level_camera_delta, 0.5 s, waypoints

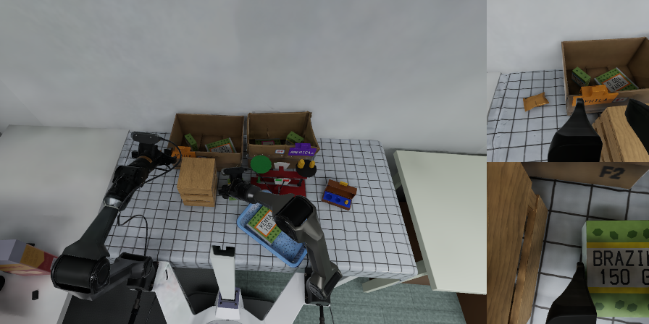R -11 1002 501, -4 91 42, 99 0 11, 66. L -267 759 537, 13 57 81, 99 0 -16, 48. Camera 1026, 1 84 54, 100 -2 0

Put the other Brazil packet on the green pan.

R503405463501492502458 L500500500500500500501
